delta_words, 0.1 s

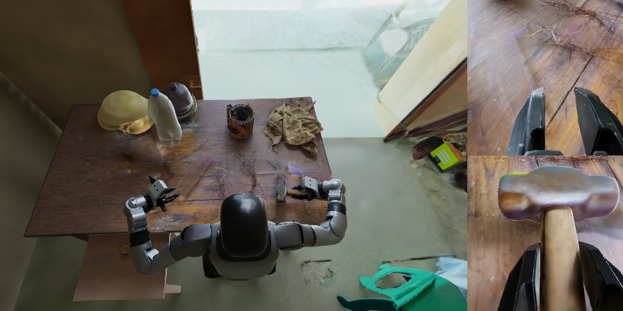R 270 986 362, -79 61 7, 13 5 99, 29. L -207 905 335, 70 51 50, 59 -1 -81, 23. Camera 1037, 2 88 48, 100 -2 0

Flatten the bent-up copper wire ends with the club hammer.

R right 11 down 19 tipaway 2 tipleft 1 close 29 L left 3 up 3 tipaway 1 ccw 1 close 1
